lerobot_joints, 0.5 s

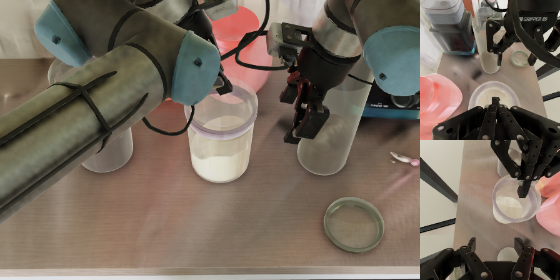R joints 95 -76 89 -104 -74 95, 570 -121 182, 0 27 -96, 100 0 0, 76. L joints 54 -63 75 -118 -111 -128, 624 -20 199, 0 -43 -90, -100 0 0, 0. Camera 12 0 861, 61 0 -79, -1 -100 -1
{"right_j1.pos": 94.9, "right_j2.pos": -75.9, "right_j3.pos": 89.0, "right_j4.pos": -104.2, "right_j5.pos": -74.3, "right_j6.pos": 95.5, "right_grip.pos": 87, "left_j1.pos": 54.5, "left_j2.pos": -63.2, "left_j3.pos": 75.1, "left_j4.pos": -117.6, "left_j5.pos": -110.6, "left_j6.pos": -128.4, "left_grip.pos": 0}

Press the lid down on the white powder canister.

{"right_j1.pos": 94.9, "right_j2.pos": -75.9, "right_j3.pos": 89.0, "right_j4.pos": -104.2, "right_j5.pos": -74.3, "right_j6.pos": 95.5, "right_grip.pos": 87, "left_j1.pos": 54.9, "left_j2.pos": -66.8, "left_j3.pos": 80.6, "left_j4.pos": -119.4, "left_j5.pos": -110.7, "left_j6.pos": -128.0, "left_grip.pos": 0}
